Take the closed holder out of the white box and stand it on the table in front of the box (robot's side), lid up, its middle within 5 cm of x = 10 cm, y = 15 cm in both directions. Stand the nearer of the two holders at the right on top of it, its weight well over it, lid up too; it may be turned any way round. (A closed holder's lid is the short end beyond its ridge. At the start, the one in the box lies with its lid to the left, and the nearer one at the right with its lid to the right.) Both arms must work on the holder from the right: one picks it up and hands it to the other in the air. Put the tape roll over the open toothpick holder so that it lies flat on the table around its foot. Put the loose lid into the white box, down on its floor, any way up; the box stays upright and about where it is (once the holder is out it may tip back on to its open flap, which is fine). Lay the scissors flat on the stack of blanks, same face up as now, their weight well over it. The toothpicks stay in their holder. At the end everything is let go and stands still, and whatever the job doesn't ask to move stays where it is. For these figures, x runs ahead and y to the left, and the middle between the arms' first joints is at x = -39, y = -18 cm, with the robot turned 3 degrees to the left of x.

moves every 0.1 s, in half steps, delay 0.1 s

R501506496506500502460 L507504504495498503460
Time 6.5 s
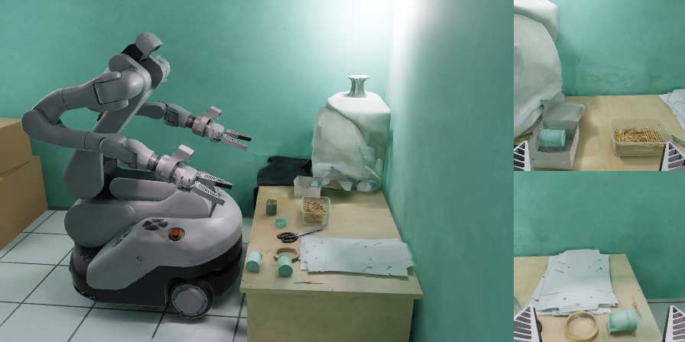C520 R475662632592538488487501401119e319610671 L490659760593535487487500401119e328608781

R501510493512502505460 L516510505489498507460
R506516487522504508463 L531516510481496510460
R507522482530504511488e531566484 L542520511475494515480
R509524479534504512495e546588476 L551520513469492516488
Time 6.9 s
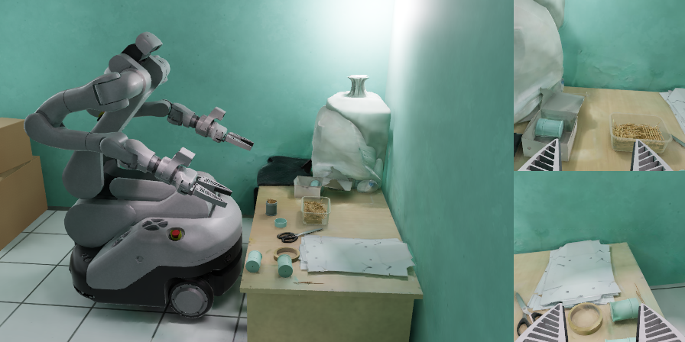C520 R475666630589544491485512402065e322616671 L493663762591540486490489401061e333616779

R511526480534504512500 L557520513466492516500e593622488
R512524482537506512500 L560520513465492518500e613624492
R514524480537506512500 L561524514469492519500
R516524480537506512500e606600437 L562520512468492517500
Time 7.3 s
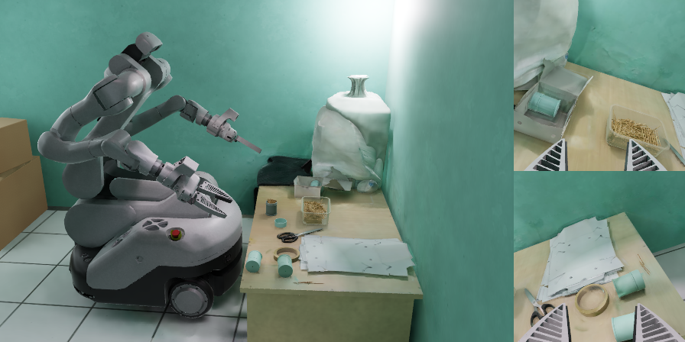C520 R475673625584554501478535409062e336635665 L502669766585549481499466406054e350638777

R518524481537504512500e609586424 L562518509466492516500
R512530473537504515500e589562407 L565516509468492517500
R516528474537504512500 L562528528470490524500e604520588
R511532468537506515500 L568534537470486530500e612506607
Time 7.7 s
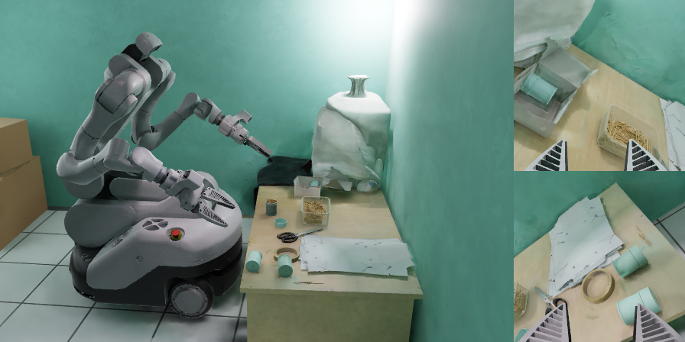C520 R477678622579560514471556422062e353650651 L512673767580554475509447415054e372652779

R509532466536506516500e487480386 L576530546471482536500e612486625
R510532469531508515500e462460391 L578532551474480538500e596444667
R503540471528512520500 L574532555478480539500e584398688
R508538481522518523500 L564530560485480537500e583376664
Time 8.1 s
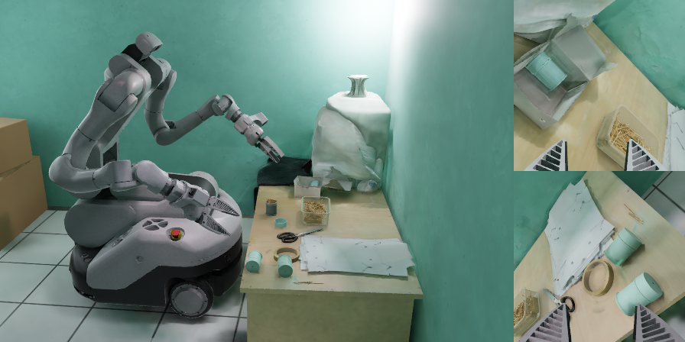C520 R479683618574562525463570439062e354648633 L523678770572563470525436427054e388649798

R513536485519522524500 L560528557489480532500
R515532489518526525500e488472451 L560526549490478528500
R516532490518528525500e489468447 L560522544488476527500e589404555
R513532490515526525500 L559524541488474527500e590412538
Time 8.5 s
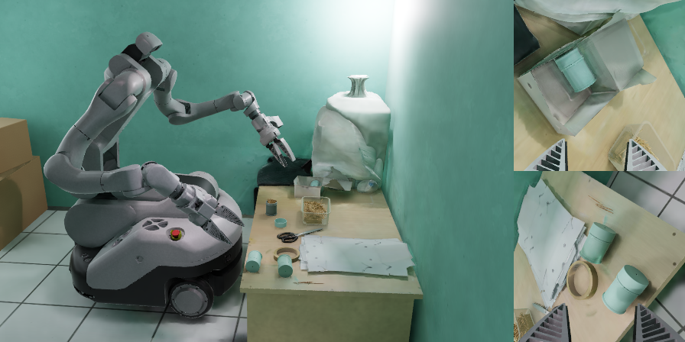C520 R482690615568569525443571458062e353644624 L534685777558575470550437440054e405629822

R516530493515526525500 L561524545490472525500
R524526493517526524500e528490456 L564518542489472522500
R526522493518526522500e525472435 L566516536489472522500e592438498
R517526488514524524500 L563510536489474520500e589440493
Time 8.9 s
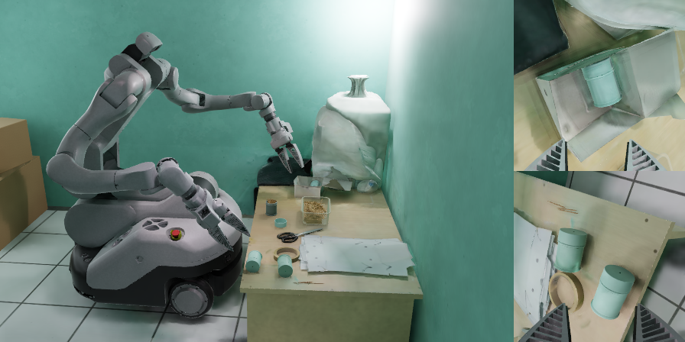C520 R486697614557579522423561482062e357642615 L544696782544585471574447458054e425615826

R512524489511520522500 L564494539491476514500
R515516491509518515500e525470451 L555492527493480512500
R509508495504510508500e512470460 L535490511495488506500
R504508495504506508500 L534484515496490502500
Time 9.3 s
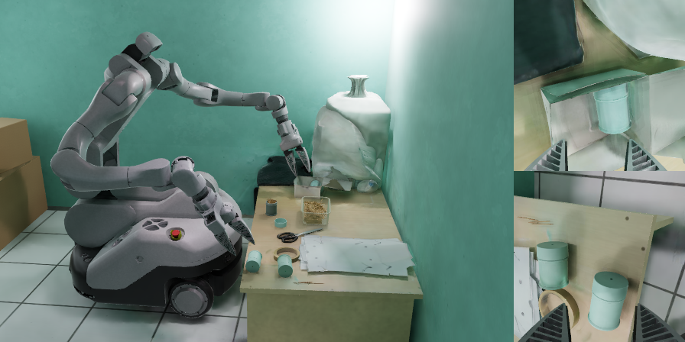C520 R489701612550584521415552497062e361636605 L552700786537589472585456472054e439607824

R501514498505508509500 L521502509495490506500
R507510498506510508500e514474470 L523502506495492506500
R508506499506508505500e510464462 L523496506496492505500
R499510494501504506500 L519494502495494503500
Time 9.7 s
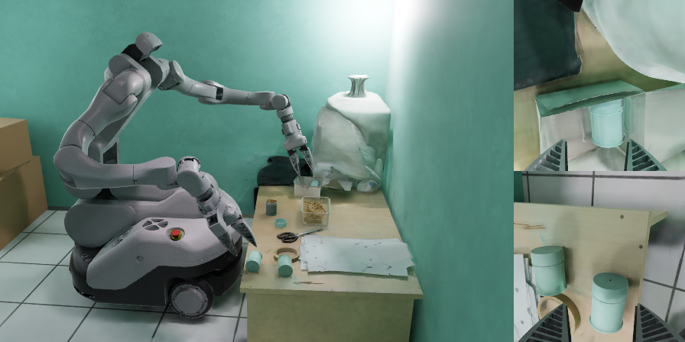C520 R490703612547585522412548504062e364633600 L555701788534590472589459478054e445604822

R497510497502504507500 L516496503496494502500
R500508500503504505500e510472475 L513498500497496503500
R504504498502504504500e511468470 L510502498496496505500
R498510496501504506500 L516496503496496502500
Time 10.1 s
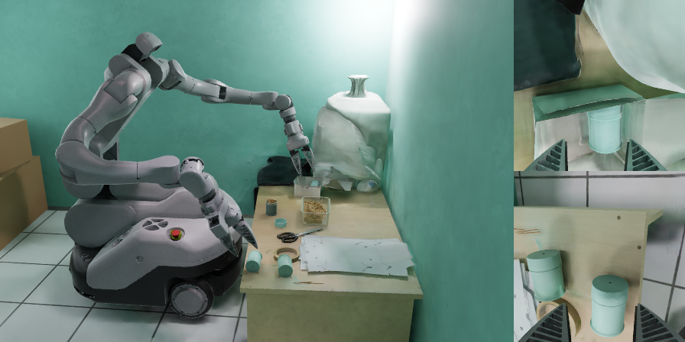C520 R491704612545586523411545507062e366629596 L557702789533590471590461482054e448603820

R498508499502504504500 L511496499
L505496494
Re501490493 L501498493
Re501490493 L499498494
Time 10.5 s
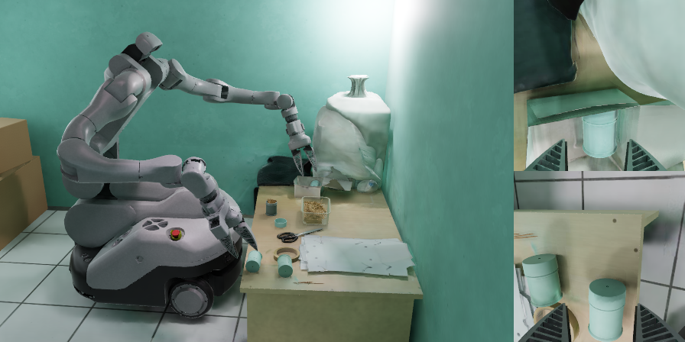C520 R491705611544587522410543509062e367627594 L559702790533590471591462484054e450602819

R496502499 L499498494
L499498494
L501500496
hold
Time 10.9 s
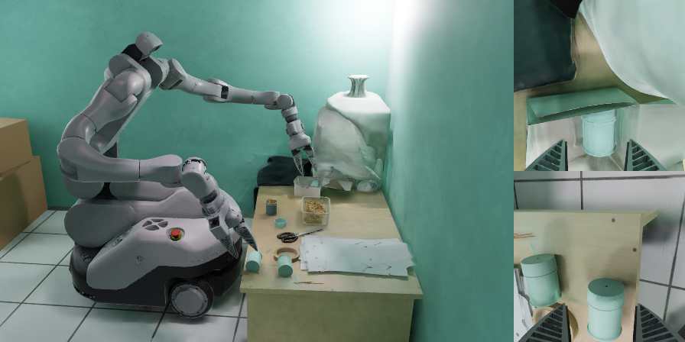C520 R491705612544587522410543509062e367626593 L559702790533590470591462484054e450602819

hold
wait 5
R508516506500502500500 L506516492
R515532513500504500500 L513532485500498503500
R521536509 L518542484
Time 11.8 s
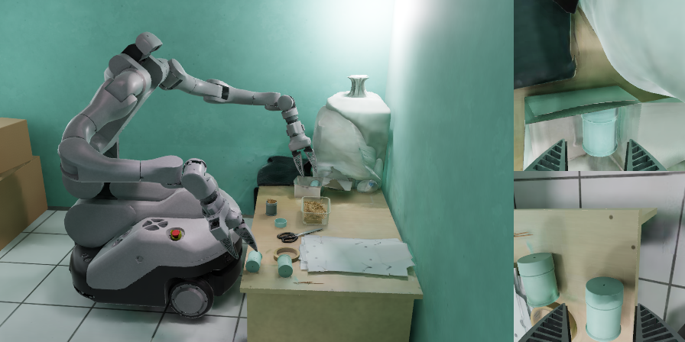C520 R491706613544587522410542510062e367626593 L559703789532590470591462484054e451603818

R527530502 L521540484
R523524498 L517536486
R518518497 L516532487
R514518499 L513526490
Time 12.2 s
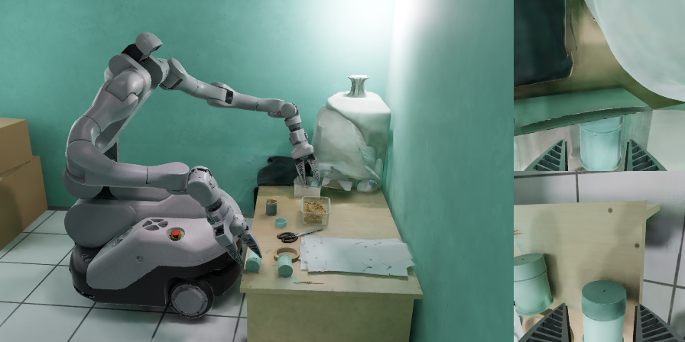C520 R494714615544587522410542511062e371628593 L562712785531590470592463484054e457606812

R511516499 L511520493
R510512498 L509518495
R508512499 L508516496
R507512498 L505512497
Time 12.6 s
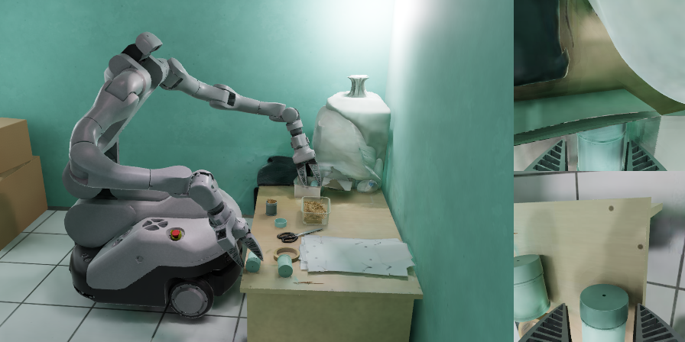C520 R496717616544587522410542511062e373629594 L564717784531590470592463484054e460607809

R505510497e501514511 L504508498
R503506497500500500472e500512510 L503504503501500498476
R500504503500500500472 L502502504501500498476
R500502503500500500488 L500502503501502498487
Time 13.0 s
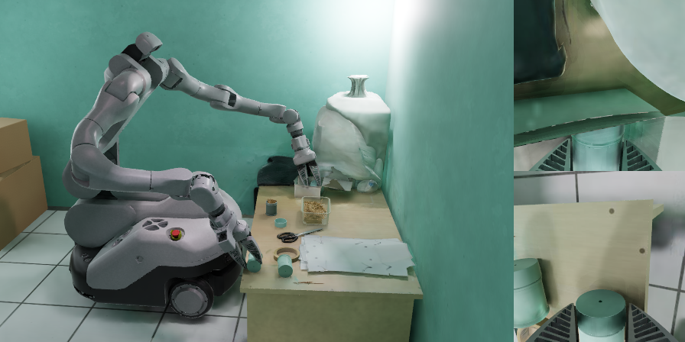C520 R496718615544587522410543512046e373631595 L564718783532590470591463485044e460608808

R499502502500500500488 L502502504501500498487
R499502502500500500488 L502502507503500500487
R499490502 L497490503
R500480500 L496480499
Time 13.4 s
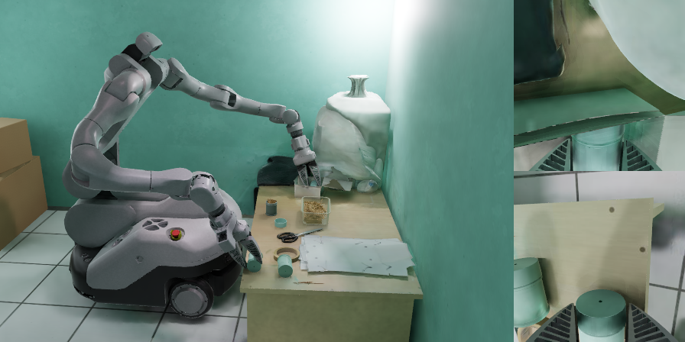C520 R497718615544587522410543512046e373631595 L565718783532590470591462483044e460608808

R498468499 L495460496
R497460500 L494446495
R495456503 L497428497
R495456503 L497418500
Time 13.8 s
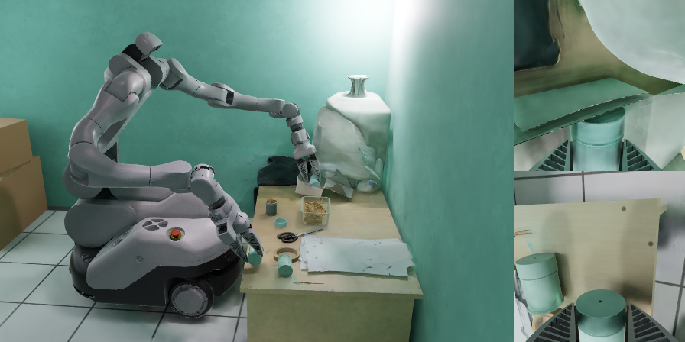C520 R497710615545587521411543512046e373629594 L564709782532590471591462483044e457606812

R495476503 L502446504
R496496502 L510472510
L503492500
L501496496
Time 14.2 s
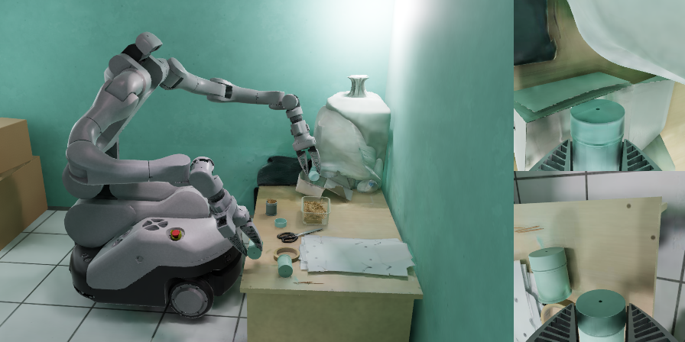C520 R497706615544587521410543512046e372628593 L564701782532590471591462483044e455601816

hold
hold
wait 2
R501496508497496497490 L496496499502500494490
R502494517492492494490 L490492500503500490490
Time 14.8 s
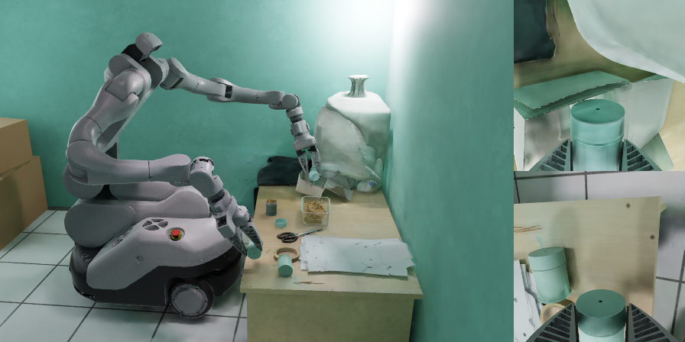C520 R497706615544587522410543512046e373628593 L564700782532590471591462484044e455601816

R509486530485486487490 L476490501510500482490
R509484543481482485490 L469488500513500475490
R510482554478478482490e494468482 L458492504517500470490
R510480557475478480490e501464477 L454494509520498470490e416486540
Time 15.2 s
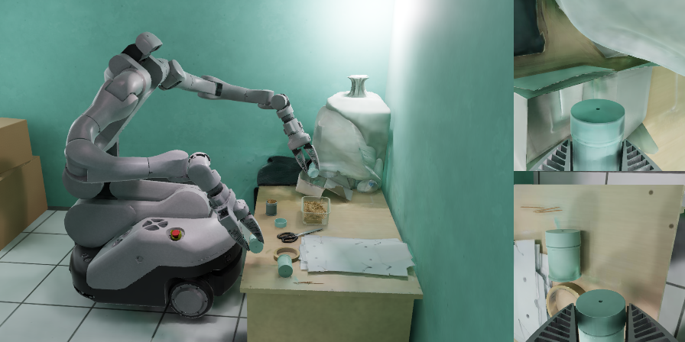C520 R498703621549585518413550500046e371627593 L562695780545586474585450482044e445599823

R507480558474476481490 L451492506521500468490e425488529
R509478559477476481490 L439508499520500472490
R513474557475476480490 L439512499520504475490
R517472558477478478490 L453500503522506474490
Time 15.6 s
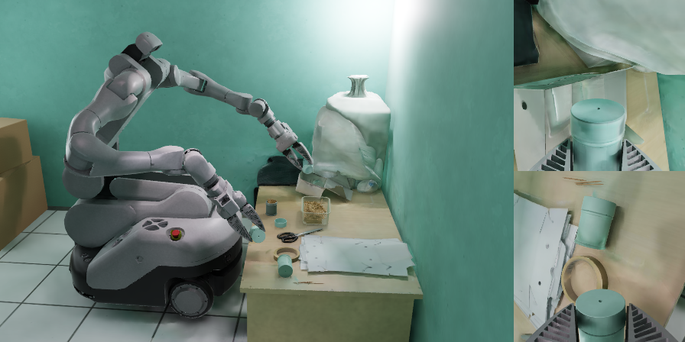C520 R499700634559580511424560474046e371621589 L554690779567573486569432474044e430594830

R524466556476478475490e511518506 L461502504525512476490e469494506
R527460556476476475490e506532515 L463504501525518479490e472500506
R523464560477476478490 L452526499524522486490
R522466562477478478490 L455526502527524489490
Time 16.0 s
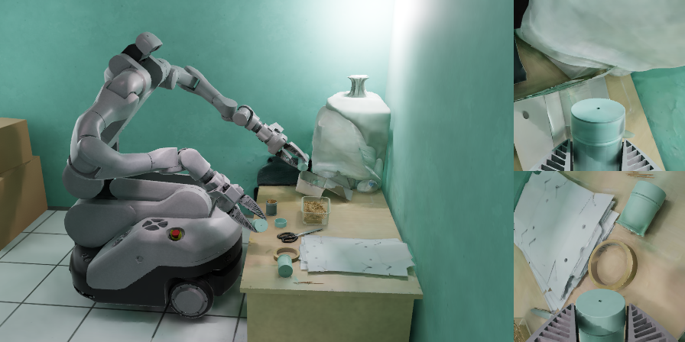C520 R501696643567573508437563454046e373622589 L550687780578562490554426459044e425592831

R526462560478478477490 L466512503527524486490
R523462560478476477490 L458524501526524487490
R520466561477476478490 L449536499528524492490
R517470561478476479490 L452532499529524490490
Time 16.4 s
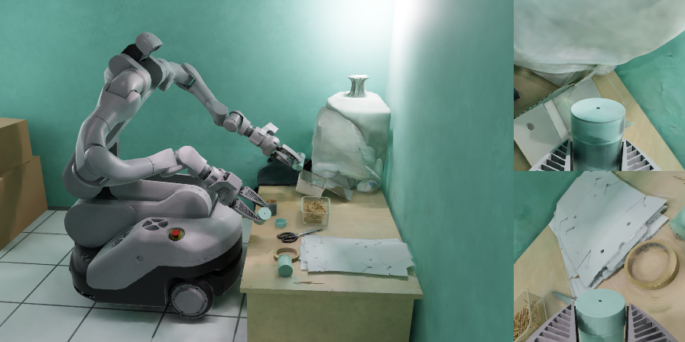C520 R504690657577563508458560432046e374629593 L543688780584553488534432436044e421590832

R519470559478478479490 L457528499527524489490e476518504
R519474559477478478490e495536532 L462526500526522487490e475524505
R517474561477476478490e493534533 L461534494526520487490
R512480564477476481490 L468532489527520483490
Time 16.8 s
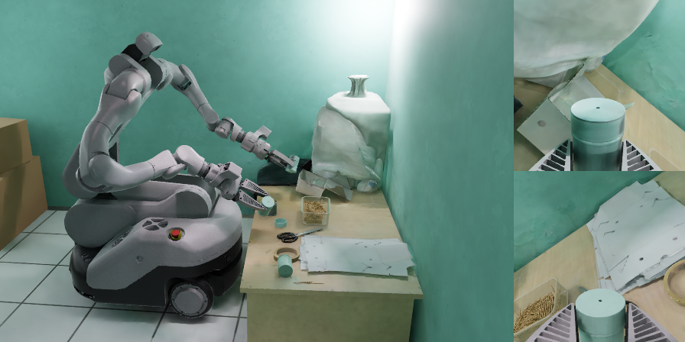C520 R508685668584552511479552417046e374635598 L535693779586548484516444419044e417594832

R511482563477476481490 L487516487526520478490e456568500
R516478562478476479490 L493516484525518479490e448574497
R516478560477476478490 L478538482524518483490
R516478560477476478490e504524527 L478540482525518482490
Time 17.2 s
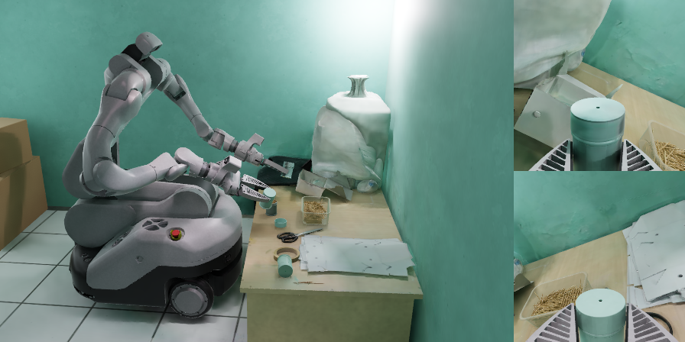C520 R509681680589543518500539408046e375640603 L531698776590539479496460408044e410605832

R516478560475476480490e504524529 L483532483526518480490
R513482560477478481490 L487524484525518479490
R513482563477478481490 L486528483525518479490e477554478
R515478561477476478490 L484530485526518480490e478554477
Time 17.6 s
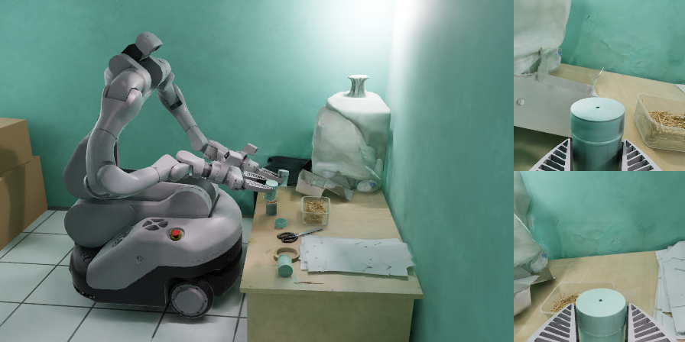C520 R512678692590534526520521404046e377643606 L526706772591532473479480404044e406616829

R516476560477476478490 L483540486522516482490
R514478558475476480490 L486542489520514485490
R516476560475476480490 L495536496510506490490
R517476558477478478490e530514514 L500528500
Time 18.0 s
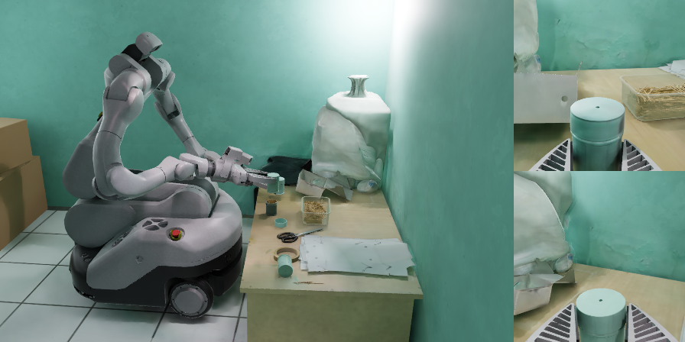C520 R514674704589526536538500407046e382645608 L522714770591526468467498406044e403626824

R517478555478478479490e529512516 L500522497
R511484556478480482490 L500516497
R510486539483486486490 L498512496
R510486526488490490490 L498508496
